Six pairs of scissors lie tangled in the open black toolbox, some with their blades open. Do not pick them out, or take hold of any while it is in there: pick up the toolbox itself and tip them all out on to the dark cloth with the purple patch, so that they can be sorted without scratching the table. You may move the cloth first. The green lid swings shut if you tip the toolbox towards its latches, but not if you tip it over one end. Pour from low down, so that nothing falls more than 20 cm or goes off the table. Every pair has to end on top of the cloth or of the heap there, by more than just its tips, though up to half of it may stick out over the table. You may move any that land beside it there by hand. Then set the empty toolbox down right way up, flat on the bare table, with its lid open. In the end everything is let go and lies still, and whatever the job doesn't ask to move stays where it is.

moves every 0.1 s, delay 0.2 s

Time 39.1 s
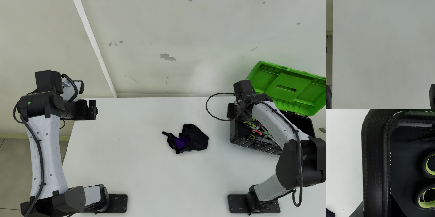C558 R577699366501593536598506482012 L421657345502589546600498499098

R477392493512500517490
R476396492513502515490
R476400492513503514490
R474408492513504513490
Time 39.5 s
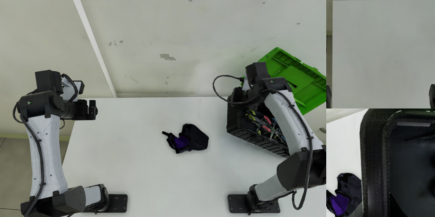C558 R567674367479590539593531480012 L421657345502589546600498499098

R472412493513504515490
R471418492514505516490
R470420491515505517490
R469424491517506518490
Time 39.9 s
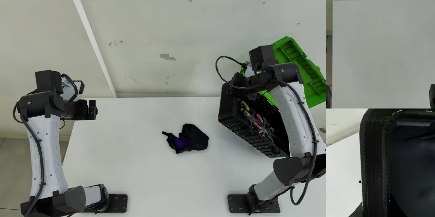C558 R556655367465583543584548476012 L421657345502589546600498499098

R468426491518506519490
R466428493519506520490
R465425495521506522490
R468423496524506522490
